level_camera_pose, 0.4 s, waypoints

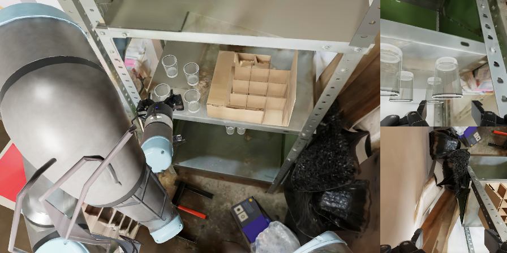R 422 326 224, 10 87 49, -98 0 20, 87. L -166 659 494, -11 43 90, -99 -1 -11, 68. Camera 751, -9 87 49, 99 11 0
R606581306510587549402500520087 L459665374489543590401499489068

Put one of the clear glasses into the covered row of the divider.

R606581306510587549402500520088 L458669382490543590401499489068
